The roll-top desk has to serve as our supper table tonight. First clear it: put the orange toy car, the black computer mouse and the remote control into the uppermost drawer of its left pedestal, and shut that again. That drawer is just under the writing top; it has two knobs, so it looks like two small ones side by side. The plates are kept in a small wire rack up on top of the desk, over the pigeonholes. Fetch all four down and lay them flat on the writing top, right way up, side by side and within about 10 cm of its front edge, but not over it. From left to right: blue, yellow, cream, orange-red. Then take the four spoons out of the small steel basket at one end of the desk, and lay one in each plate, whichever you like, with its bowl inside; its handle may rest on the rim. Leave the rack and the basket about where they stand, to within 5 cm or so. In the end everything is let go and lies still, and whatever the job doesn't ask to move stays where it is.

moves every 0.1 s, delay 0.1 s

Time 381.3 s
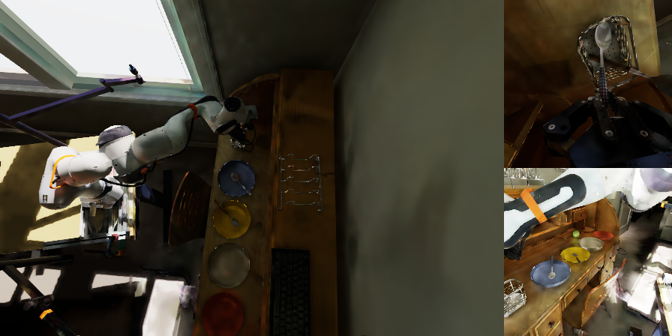C574 R490789394512598518417500556015e383698320

R503484507500500500486
R504477511500500500486
R506473514
R506465513
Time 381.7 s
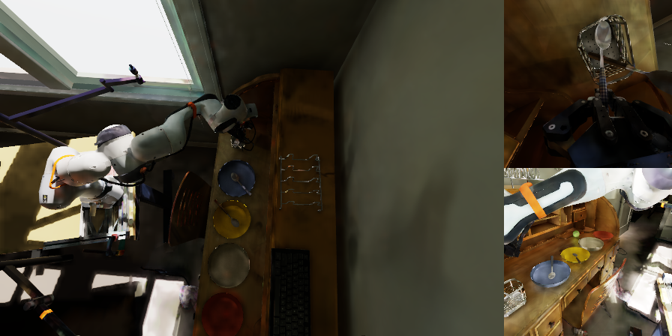C574 R490784394512598517417500556015e383697320

R505460510
R504453508
R504448506
R503445506
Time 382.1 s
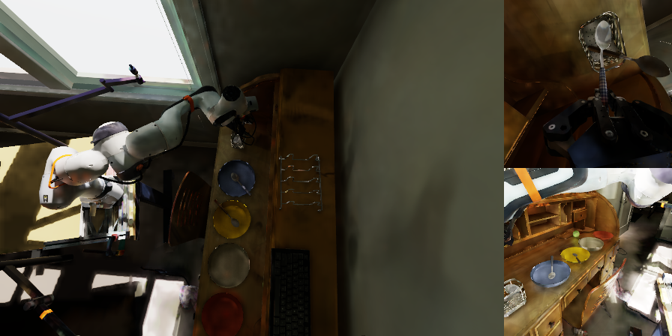C574 R491772395513598516417501556015e381693321

R502444507
R502461508503500501490
R502478508503500501490
R502493508503500501490
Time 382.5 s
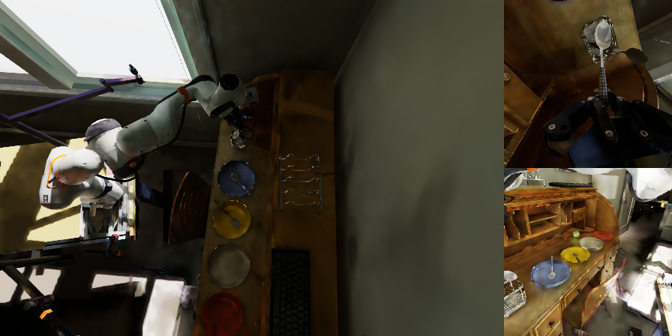C574 R491757395513598516417502556015e379690322

R502501508503500502490
R502502508503500502490
R503502508503500501490
R504501508503499501490
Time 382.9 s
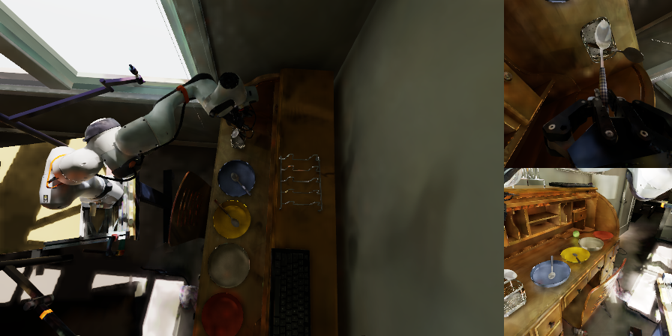C574 R490757396512598516418501557015e379690323

R505501505
R505501503
R504501501
R502500500
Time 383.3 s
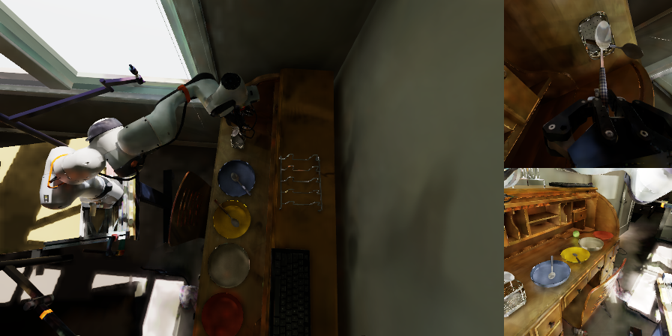C574 R491758397511598518417499556015e380692324

hold
hold
hold
hold
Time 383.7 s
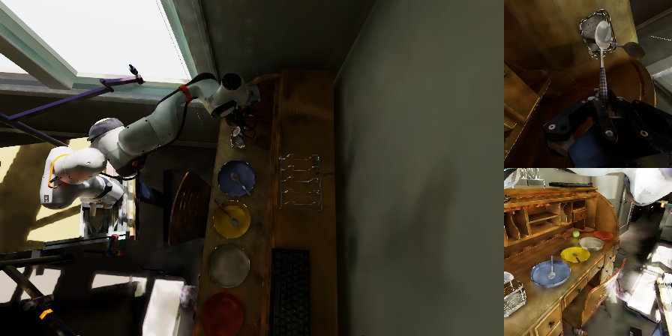C574 R492758397511598519417499556015e380692324

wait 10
R497481492499499499490
R495462485498497499490
R492466470497493498490
R488477459496491498490
R485493451495489498490
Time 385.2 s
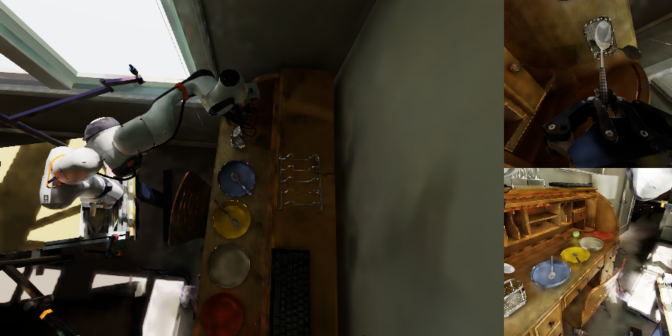C574 R491749392513598516414502552015e378687321

R485503460496490499490
R485508462496490498490
R485509464497489497490
R485509461497488496490
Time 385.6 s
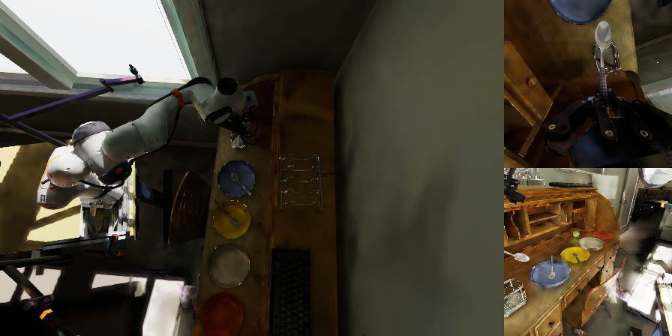C574 R488750378511599512410505543015e375679313

R487506468497490496490
R487505466497490496490
R486505465497489495490
R486505462496487495490
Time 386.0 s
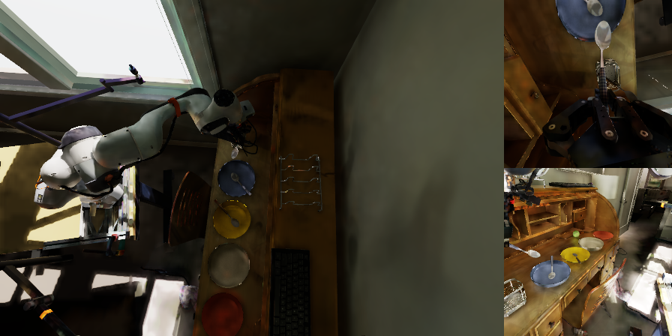C574 R485753366511599509406508534015e371673306

R488504468497489495490
R488503467497489495490
R488503466496488494490
R488504462496487494490
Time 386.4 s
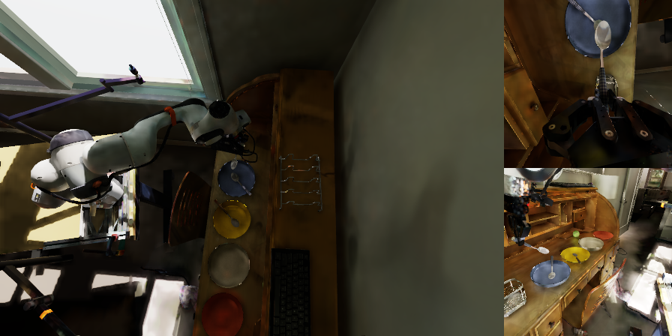C574 R481756354512599507403510523015e367668300

R490502469496489495490
R490503468496489495490
R491503467496488494490
R490503463496487494490
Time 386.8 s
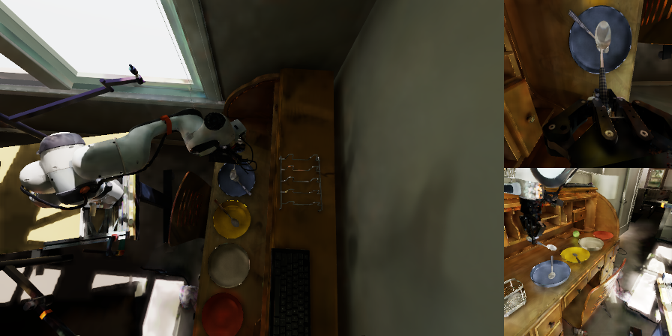C574 R478758342513599504402512513015e362664296

R493501470496489494490
R492501468496488494490
R492502468495487494490
R492503464494486494490e479485494
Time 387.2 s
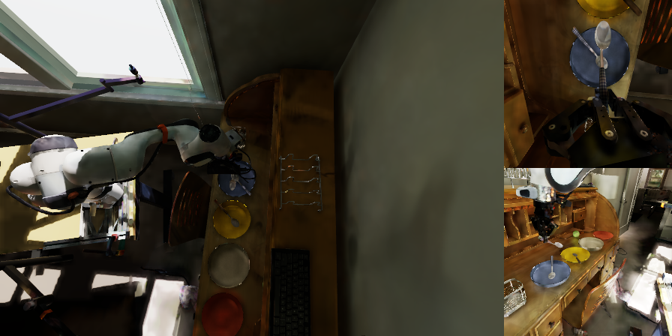C574 R475761330514599501401514503015e358661293

R494501471495489494490e482488496
R494501469495488494490
R494501467495488494490
R493502461494486494490
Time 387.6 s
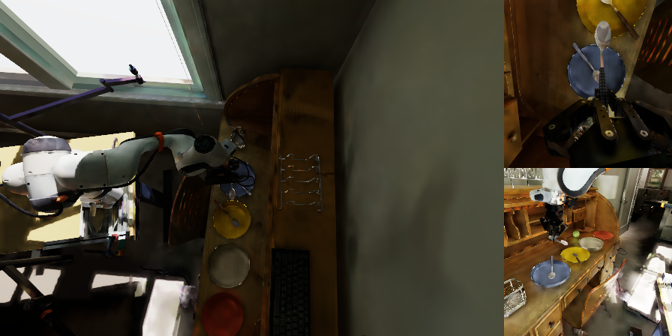C574 R471763319515599499402515492015e354658290

R495501469495488494490
R495501468495488494490
R495501468495487494490
R494501464494486495490
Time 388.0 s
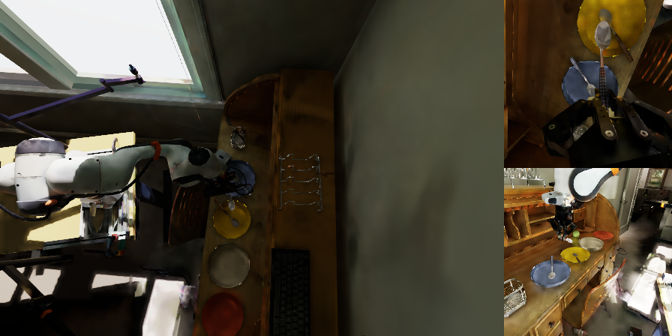C574 R468766306517598496403516481015e350656288

R497500471495488495490
R497500470494488495490
R497501469494487495490
R496502465494486495490
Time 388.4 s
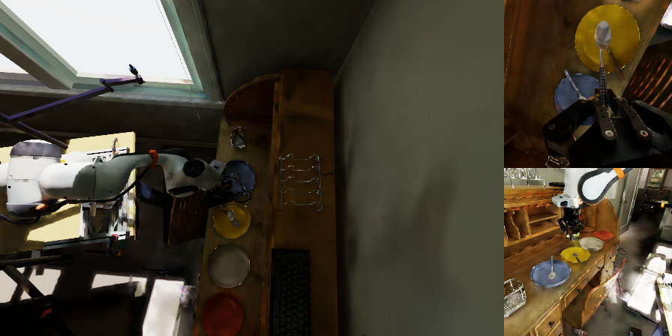C574 R465768294518598493406515471015e347655286

R498500472495488495490
R498501470495488495490
R498501468494487495490
R497502463493486495490
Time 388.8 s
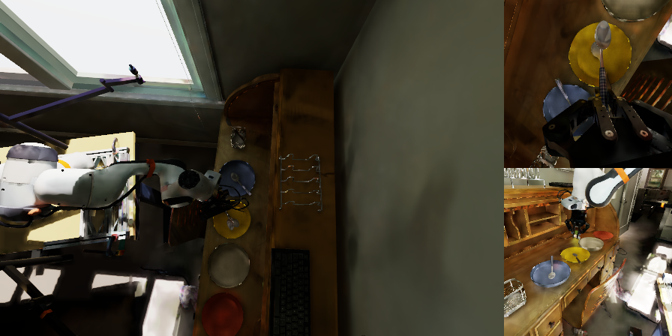C574 R462770283520598490409514461015e345654284

R499501470494488495490
R499501470494488495490
R499501469494487496490
R498501465493486496490
